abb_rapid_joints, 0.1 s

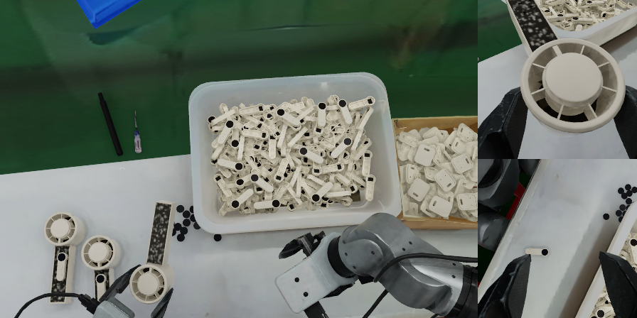R joints -55 -91 42 -47 41 25 63, 158 -92 177, -13 47 -87, 90 43 10, 53. L joints 41 15 18 -46 -12 12 -53, 166 122 110, 72 -62 -30, -65 -76 1, 56. Camera 149 -11 867, 26 -2 -97, -10 -100 0
T_ROB_R: MoveAbsJ [-55.2,-90.6,42.2,-46.8,40.7,24.6,63.0], vmax, fine, tool0;
T_ROB_R: g_MoveTo 52.7;
T_ROB_L: MoveAbsJ [40.7,15.4,17.7,-46.4,-12.0,12.2,-52.6], vmax, fine, tool0;
T_ROB_L: g_MoveTo 56.5;

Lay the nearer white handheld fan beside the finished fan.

T_ROB_R: g_MoveTo 53.2;
T_ROB_L: MoveAbsJ [43.2,14.6,20.1,-46.8,-13.1,10.8,-53.2], vmax, fine, tool0;
T_ROB_L: g_MoveTo 42.2;
